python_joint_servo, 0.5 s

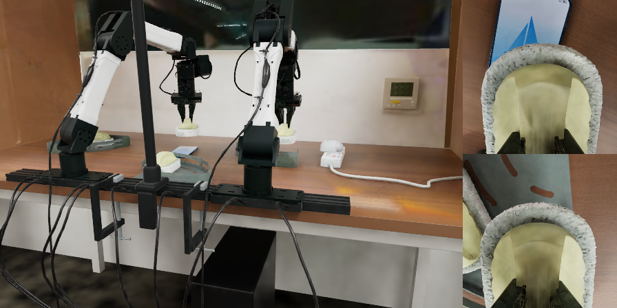R joints 1 112 95 -62 1 2, 416 -240 121, 19 -1 -98, -1 -100 0, 11. L joints -25 118 105 -70 -6 -44, 395 95 125, 15 5 -99, 35 -94 1, 12. Camera -749 -422 288, 93 29 -22, 30 -95 0
right.servo_j([0.012, 1.950, 1.653, -1.082, 0.013, 0.033])
right.gripper.move(0.011)
left.servo_j([-0.434, 2.068, 1.832, -1.229, -0.106, -0.770])
left.gripper.move(0.012)

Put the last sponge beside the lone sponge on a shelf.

right.servo_j([0.010, 1.954, 1.641, -1.083, 0.002, 0.034])
right.gripper.move(0.004)
left.servo_j([-0.436, 2.065, 1.839, -1.228, -0.114, -0.773])
left.gripper.move(0.000)
